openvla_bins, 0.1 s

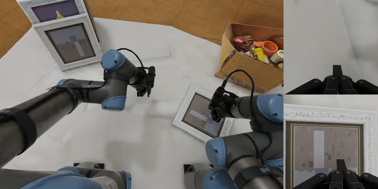R 328 65 685, -9 10 99, 49 -86 14, 0. L 30 -33 737, 42 25 87, -12 97 -22, 0. Camera 745, -1 -43 -91

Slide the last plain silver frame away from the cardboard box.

147 141 127 118 129 137 0 151 133 130 118 129 137 0
